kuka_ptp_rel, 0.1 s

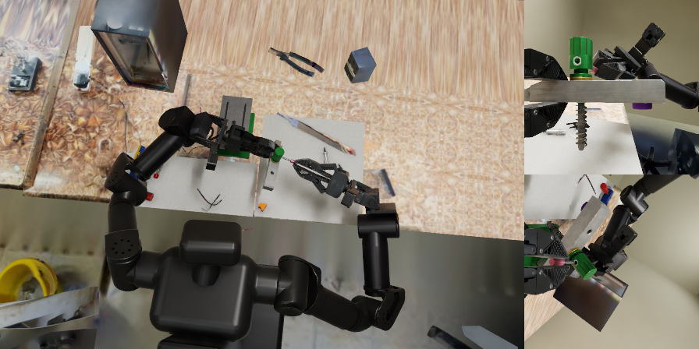R joints 18 -53 -27 -121 -42 -11 62, 376 -212 229, 34 94 -5, 81 -27 53, 9. L joints -59 25 -51 -81 -2 -47 -47, 421 -133 194, -13 -97 -20, -19 22 -96, 26. Camera -20 -146 1445, 28 3 -96, 13 -99 0

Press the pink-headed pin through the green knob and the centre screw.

R: PTP_REL {A1 -0.12, A2 -0.11, A3 0.25, A4 -0.21, A5 0.08, A6 0.14, A7 -0.36}
R: GRIP(0.0)
L: GRIP(0.0)
